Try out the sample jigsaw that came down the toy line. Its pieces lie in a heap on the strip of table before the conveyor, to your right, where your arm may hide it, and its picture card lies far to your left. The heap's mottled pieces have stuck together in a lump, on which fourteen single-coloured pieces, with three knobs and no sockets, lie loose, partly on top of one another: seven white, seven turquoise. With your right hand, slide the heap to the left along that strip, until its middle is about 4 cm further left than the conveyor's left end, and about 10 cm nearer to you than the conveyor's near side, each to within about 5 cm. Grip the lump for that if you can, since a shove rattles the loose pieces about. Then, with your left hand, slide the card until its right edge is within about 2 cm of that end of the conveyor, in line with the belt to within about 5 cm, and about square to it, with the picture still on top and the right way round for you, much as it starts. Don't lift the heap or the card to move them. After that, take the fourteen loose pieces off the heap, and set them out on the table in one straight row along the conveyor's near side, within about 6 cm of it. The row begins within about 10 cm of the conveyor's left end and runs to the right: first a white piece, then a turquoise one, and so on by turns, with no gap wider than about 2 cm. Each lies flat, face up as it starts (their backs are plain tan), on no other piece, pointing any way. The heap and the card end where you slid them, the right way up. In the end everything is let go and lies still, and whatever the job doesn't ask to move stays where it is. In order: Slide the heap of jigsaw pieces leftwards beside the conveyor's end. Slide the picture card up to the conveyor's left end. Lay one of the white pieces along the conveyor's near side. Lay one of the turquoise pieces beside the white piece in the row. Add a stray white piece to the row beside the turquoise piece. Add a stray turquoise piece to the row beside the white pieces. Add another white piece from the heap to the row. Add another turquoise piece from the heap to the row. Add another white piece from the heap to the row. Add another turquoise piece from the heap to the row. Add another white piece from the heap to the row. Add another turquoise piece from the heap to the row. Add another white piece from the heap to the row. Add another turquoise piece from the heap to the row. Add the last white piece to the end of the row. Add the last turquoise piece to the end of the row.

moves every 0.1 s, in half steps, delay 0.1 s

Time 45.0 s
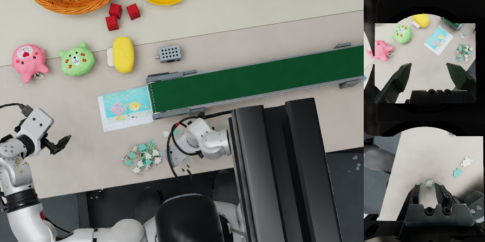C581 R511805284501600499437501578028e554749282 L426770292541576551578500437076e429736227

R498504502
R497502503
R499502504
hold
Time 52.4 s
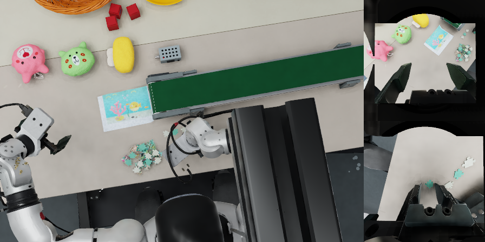C581 R510806285501600499436502577029e553750282 L426770292541576551578500437076e429736227

R498500500500500502495
R498500500500500502495
R498500500500500502494
R500500500500500500494
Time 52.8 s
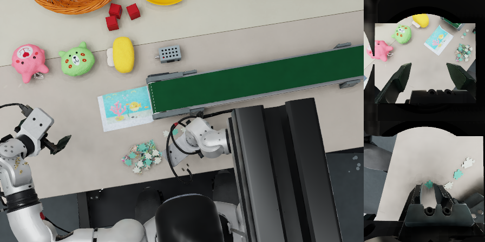C581 R510806285501600499436502576023e553750282 L426770292541576551578500437076e429736227

R500500500500500500494
R502500500500500500494
R500500500500500500494
R500500500500500500494
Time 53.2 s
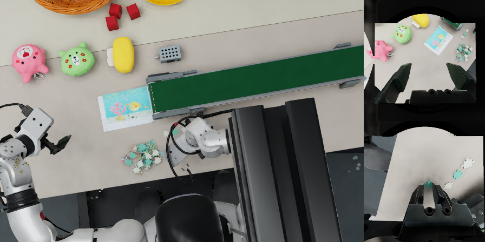C581 R510806285501600499435501576016e553750282 L426770292541576551578500437076e429736227

R500494500500500500495
R500490500500500500495
R500490500500500500507
R500494498
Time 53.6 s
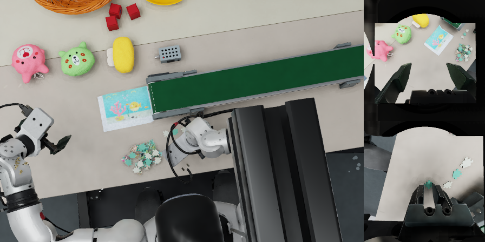C581 R510806285500600499435501576016e553750282 L426770292541576551578500437076e429736227

R500496498
hold
hold
hold
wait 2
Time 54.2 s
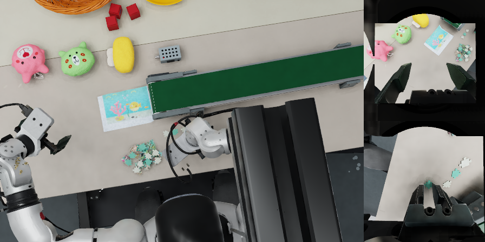C581 R510805285500600499435501576016e553749282 L426770292541576551578500437076e429736227

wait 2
R500488502
R501478504
R500474518
R500476529
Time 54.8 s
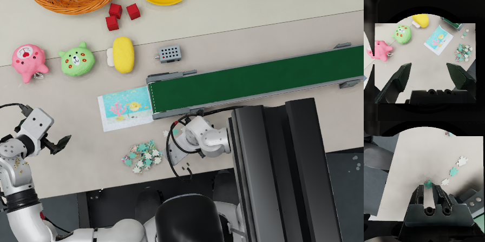C581 R510803286500600500435501576016e553748282 L426770292541576551578500437076e429736227

R499494541
R500512545
R498526534
R499530522
